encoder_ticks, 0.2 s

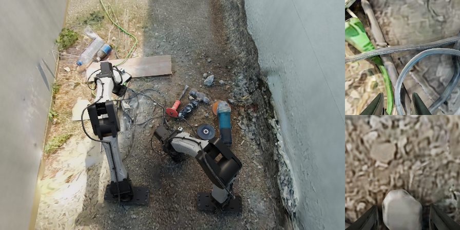R joints 50 103 56 -41 12 73, 222 -1 13, 19 -9 -98, -41 -91 1, 50. L joints 17 137 117 -48 13 44, 540 334 57, 41 -11 -91, -48 -87 -11, 26. Camera -105 0 1001, 48 3 -88, 8 -100 1
2613,3220,2690,1587,2179,2881,50,2239,3610,3384,1498,2193,2553,26

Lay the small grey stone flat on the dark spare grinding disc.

2613,3220,2690,1587,2179,2881,49,2239,3627,3366,1535,2192,2552,27
